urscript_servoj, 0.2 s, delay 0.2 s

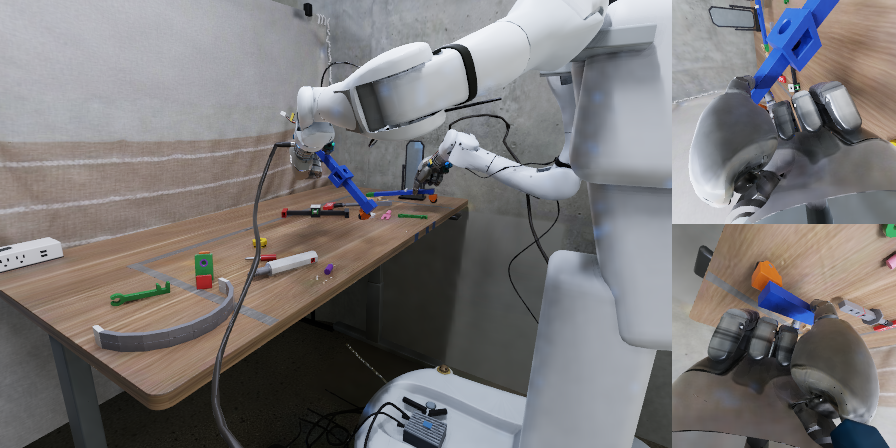R joints -70 -6 1 -128 -95 -59 52, 445 -413 74, 27 5 -96, -26 97 -2, 25, tips -48 -145 233, -46 -178 233, -20 -142 134, 1 -143 131, 21 -149 123. L joints 15 61 50 -112 -71 32 0, 564 31 237, -20 -96 -21, 69 1 -72, 17, tips -62 152 217, -63 179 218, -32 149 122, -11 151 120, 9 157 112. Camera -16 916 329, 50 -82 -27, -85 -52 0
servoj([-1.2209, -0.0967, 0.0172, -2.2276, -1.6619, -1.0220, 0.9031]) # right
rq_move(188) # right
set_thumb([-0.048, -0.145, 0.233]) # right
set_index([-0.046, -0.178, 0.233]) # right
set_middle([-0.020, -0.142, 0.134]) # right
set_ring([0.001, -0.143, 0.131]) # right
set_little([0.021, -0.149, 0.123]) # right
servoj([0.2689, 1.0731, 0.8645, -1.9561, -1.2392, 0.5631, 0.0024]) # left
rq_move(211) # left
set_thumb([-0.062, 0.152, 0.217]) # left
set_index([-0.063, 0.179, 0.218]) # left
set_middle([-0.032, 0.149, 0.122]) # left
set_ring([-0.011, 0.151, 0.120]) # left
set_little([0.009, 0.157, 0.112]) # left

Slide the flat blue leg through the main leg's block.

servoj([-1.2848, -0.2078, 0.0553, -2.2523, -1.2503, -0.6557, 0.5301]) # right
rq_move(255) # right
set_index([-0.046, -0.177, 0.233]) # right
rq_move(255) # left
